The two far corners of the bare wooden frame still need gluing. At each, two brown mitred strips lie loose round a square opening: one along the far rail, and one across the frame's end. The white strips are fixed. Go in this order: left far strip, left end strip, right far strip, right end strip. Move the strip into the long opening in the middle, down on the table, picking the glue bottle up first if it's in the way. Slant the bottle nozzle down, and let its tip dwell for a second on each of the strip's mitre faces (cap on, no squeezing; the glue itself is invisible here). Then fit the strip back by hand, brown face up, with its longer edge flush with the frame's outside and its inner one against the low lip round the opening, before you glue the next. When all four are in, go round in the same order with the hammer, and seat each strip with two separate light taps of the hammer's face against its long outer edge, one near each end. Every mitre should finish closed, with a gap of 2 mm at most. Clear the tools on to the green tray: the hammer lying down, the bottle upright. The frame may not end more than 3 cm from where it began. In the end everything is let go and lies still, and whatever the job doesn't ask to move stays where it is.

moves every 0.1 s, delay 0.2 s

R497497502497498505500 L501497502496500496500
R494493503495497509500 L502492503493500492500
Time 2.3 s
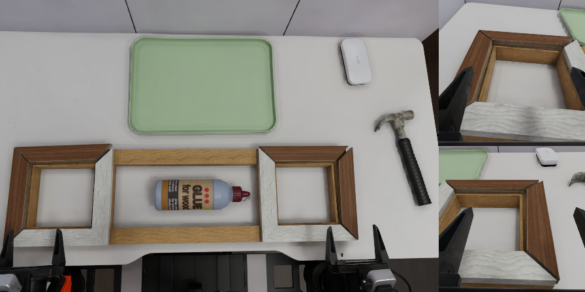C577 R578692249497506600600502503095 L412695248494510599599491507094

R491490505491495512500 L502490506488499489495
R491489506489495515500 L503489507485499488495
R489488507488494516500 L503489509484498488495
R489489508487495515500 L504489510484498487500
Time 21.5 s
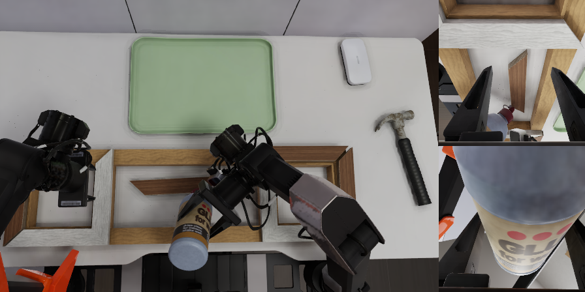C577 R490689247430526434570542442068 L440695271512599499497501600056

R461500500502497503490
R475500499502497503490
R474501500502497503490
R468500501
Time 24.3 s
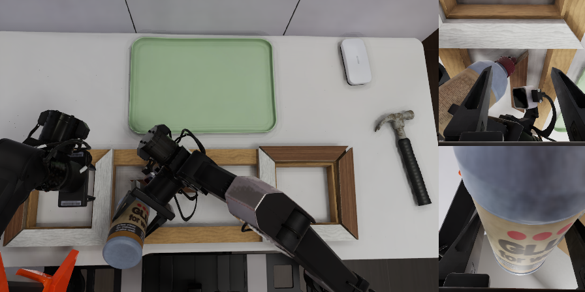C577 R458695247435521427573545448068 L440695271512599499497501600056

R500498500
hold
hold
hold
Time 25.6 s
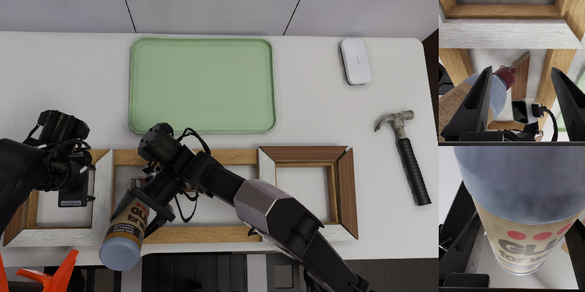C577 R460688247433522429572544446068 L440695271512599499497501600056

R534491513502507499490
R534493512501507499490
R535493514500508499490 L511502500
R535494513500508499490 L522505500
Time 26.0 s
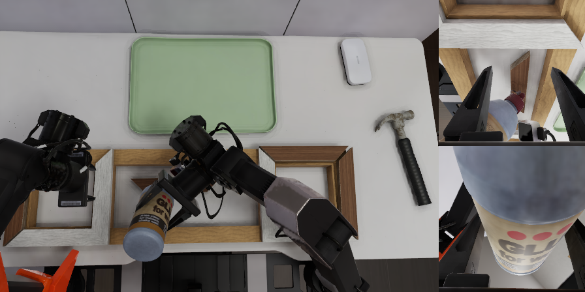C577 R472685253427524436567544440068 L440695271512599499497501600056

R535494513500508499490 L527507500
R534494512499507499490 L531509500
R533494511499507499490 L536510501500500500500
R532495512498507499490 L539511501
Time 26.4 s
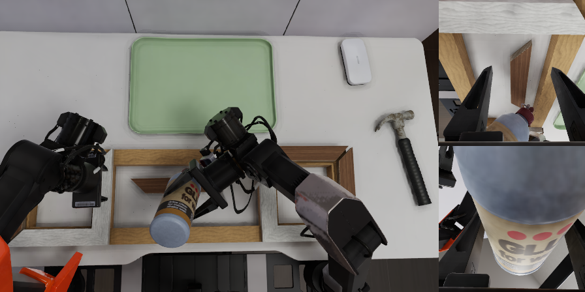C577 R485683259421526445561545434068 L448697271513599500496501600056

R522497507498505499490 L526509501
R522498508498505499490 L526509501
R527498509498506500490 L532510501
R532497513496508499490 L539511500
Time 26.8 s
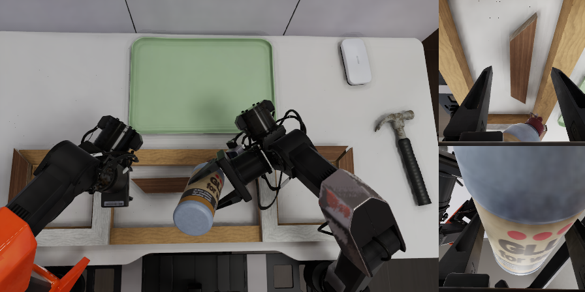C577 R496682263417526451555545430068 L460700272513599500495501600056

R522498510498506500490 L526510500
R519498508497505500490 L524511501499500501500
R520498507497504500490 L525511501
R522498509496505499490 L526511500
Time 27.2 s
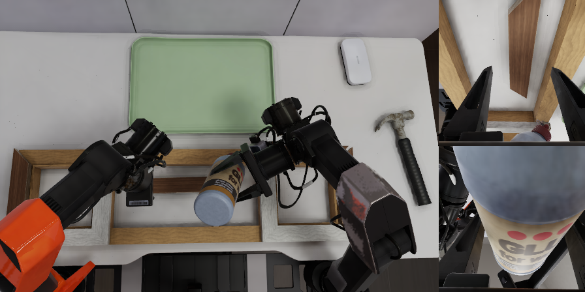C577 R506680268413526458549545426068 L471702272514599500495501600056

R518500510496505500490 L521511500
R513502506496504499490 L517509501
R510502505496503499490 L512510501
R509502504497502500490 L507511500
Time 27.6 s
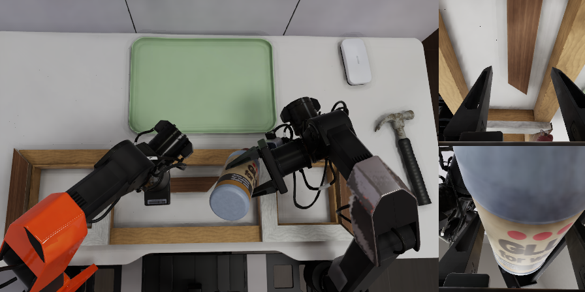C577 R514679271411525463545546423068 L479705273513599499494502600056

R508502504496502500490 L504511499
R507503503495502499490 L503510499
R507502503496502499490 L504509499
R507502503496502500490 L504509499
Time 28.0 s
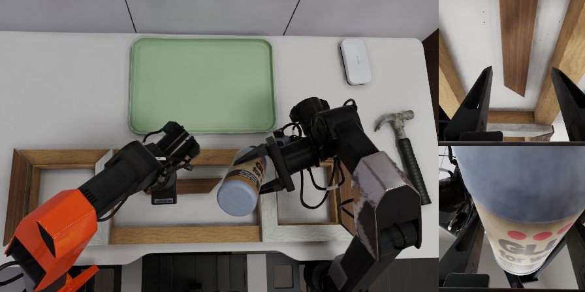C577 R517678272410525465543546422068 L482708273514599500494501600056

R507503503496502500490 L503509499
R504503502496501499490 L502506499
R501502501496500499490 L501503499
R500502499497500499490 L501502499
